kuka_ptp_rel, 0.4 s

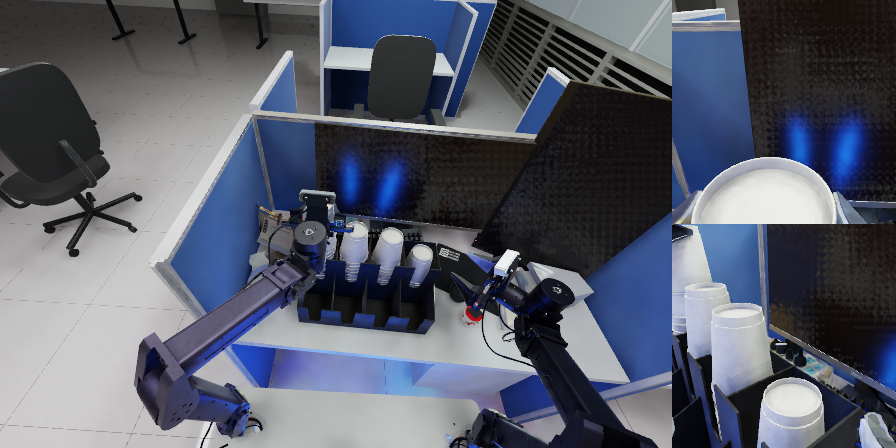R joints -18 69 38 30 -67 -2, 337 -247 290, 65 76 -1, 76 -65 -2, 88. L joints -36 83 70 13 -35 2, 425 128 382, 100 -1 -1, -2 -100 -1, 63. Camera -83 69 869, 68 3 -74, 7 -100 3

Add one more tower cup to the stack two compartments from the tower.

L: PTP_REL {A1 -2.76, A2 5.74, A3 24.55, A4 -18.65, A5 -2.97, A6 -0.25}
L: GRIP(57.6)
